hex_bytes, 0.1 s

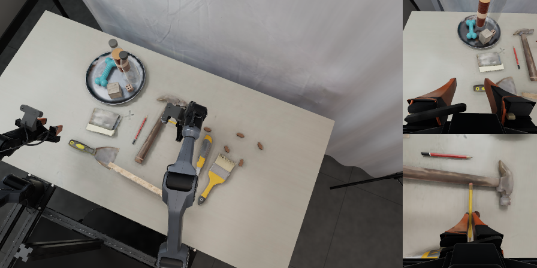R -78 1186 403, -27 95 13, 35 -3 94, 6. L -540 1080 366, 24 80 55, 92 0 -40, 60. Camera 1242, 0 96 29, 100 0 0

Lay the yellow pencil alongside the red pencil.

8A07D181F7BC7CE95EFFF800800800800800800657
